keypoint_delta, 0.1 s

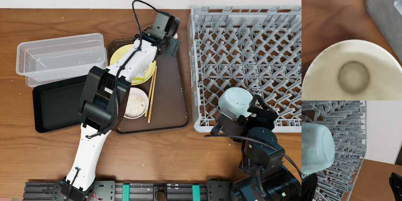R 286 590 173, 23 39 89, 13 -92 37, 91. L 64 730 493, 28 78 56, 89 0 -45, 73. Camera 786, 0 95 32, 100 0 0

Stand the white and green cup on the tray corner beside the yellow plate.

R500500500499504498501496502 L497502500515501492481501506
